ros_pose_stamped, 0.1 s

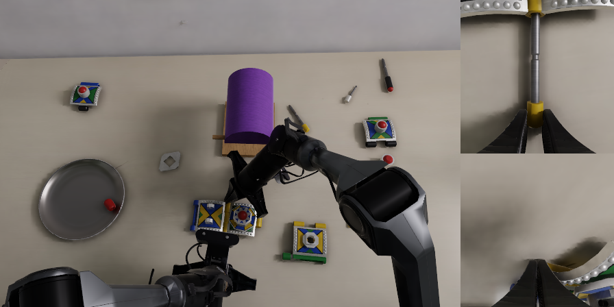R 296 22 17, -23 52 -82, -91 -41 0, 0. L 132 49 18, 26 -2 -96, -17 -99 -2, 12. Camera 10 -1 872, 43 3 -90, 1 -100 -3
right_pose: {position: {x: 0.2960, y: 0.0219, z: 0.0171}, orientation: {x: -0.800, y: 0.520, z: 0.251, w: 0.162}}
right_gripper: {position: 0.0000}
left_pose: {position: {x: 0.1316, y: 0.0494, z: 0.0176}, orientation: {x: 0.987, y: -0.084, z: 0.133, w: 0.001}}
left_gripper: {position: 0.0122}

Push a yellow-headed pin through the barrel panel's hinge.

right_pose: {position: {x: 0.2959, y: 0.0218, z: 0.0170}, orientation: {x: -0.800, y: 0.520, z: 0.251, w: 0.162}}
left_pose: {position: {x: 0.1340, y: 0.0448, z: 0.0185}, orientation: {x: 0.988, y: -0.079, z: 0.133, w: 0.005}}
left_gripper: {position: 0.0000}
